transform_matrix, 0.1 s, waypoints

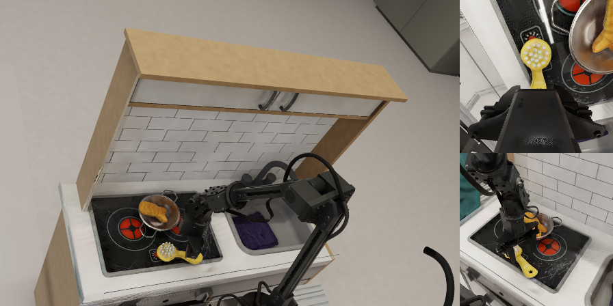R 207 36 111, -6 -12 -99, 94 -33 -2, 41. Camera -204 498 912, 54 -53 -65, -33 -84 42
matrix: 0.324 0.944 -0.061 0.207 0.936 -0.329 -0.124 0.036 -0.137 -0.017 -0.990 0.111; gripper: 0.041

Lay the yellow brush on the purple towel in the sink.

matrix: 0.320 0.946 -0.051 0.208 0.938 -0.324 -0.125 0.032 -0.134 -0.008 -0.991 0.083; gripper: 0.042
